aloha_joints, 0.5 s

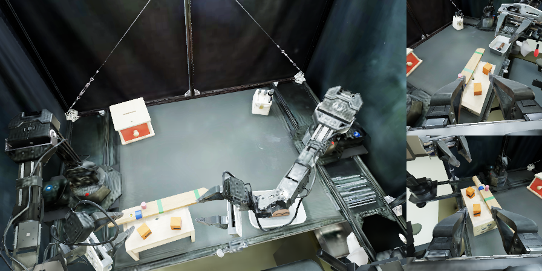R joints 39 28 -18 -74 52 88, -262 108 255, 22 92 -33, 97 -23 1, 43. L joints -90 3 11 57 111 -118, -257 301 269, 47 -79 -39, -86 -51 0, 43. Camera -510 150 905, 60 -13 -79, -22 -97 -1
[-1.577, 0.045, 0.200, 1.003, 1.934, -2.054, 0.72, 0.677, 0.482, -0.316, -1.291, 0.903, 1.532, 0.72]

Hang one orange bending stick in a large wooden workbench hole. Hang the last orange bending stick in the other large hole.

[-1.586, 0.043, 0.186, 1.010, 1.937, -2.054, 0.73, 0.677, 0.472, -0.314, -1.290, 0.907, 1.526, 0.73]
